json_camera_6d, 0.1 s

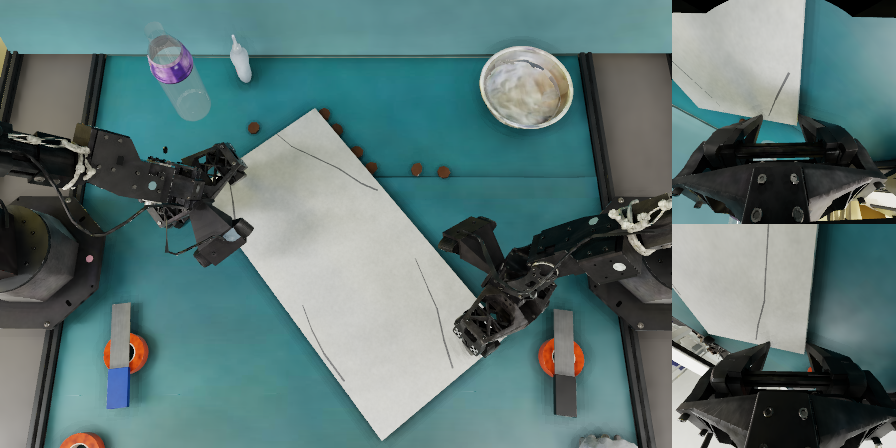R 222 161 750, -11 60 79, 79 -43 43, 61. L -193 -61 823, 12 -4 99, -79 60 12, 61. Camera 792, -1 -29 -96
{"right": {"position": [0.222, 0.161, 0.750], "rotation": [-0.601, -0.675, 0.428, 0.792, -0.432, 0.432], "gripper": 0.061}, "left": {"position": [-0.193, -0.061, 0.823], "rotation": [0.596, 0.802, -0.040, -0.793, 0.596, 0.123], "gripper": 0.061}}

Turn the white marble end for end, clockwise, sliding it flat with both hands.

{"right": {"position": [0.204, 0.171, 0.740], "rotation": [-0.588, -0.692, 0.419, 0.796, -0.400, 0.455], "gripper": 0.061}, "left": {"position": [-0.178, -0.077, 0.819], "rotation": [0.589, 0.806, -0.050, -0.792, 0.589, 0.161], "gripper": 0.061}}
